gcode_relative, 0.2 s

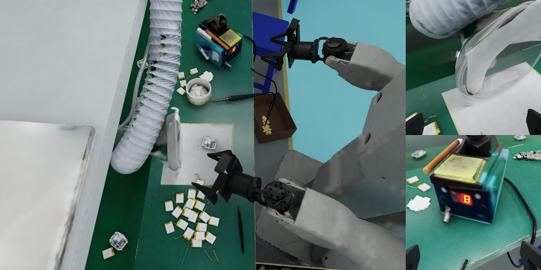R 447 -250 121, 93 1 -38, 0 -100 -2, 89. L 445 248 129, 93 -1 -37, -1 -100 -2, 89. Camera 353 433 807, 19 -37 -91, -89 -46 0

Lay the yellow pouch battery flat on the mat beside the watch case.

T1 G91 G1 X0.2 Y-0.2 Z0.4 A0.0 B0.0 C0.0 S89.9
T2 G91 G1 X0.2 Y0.5 Z-1.6 A0.9 B0.9 C-1.3 S48.7
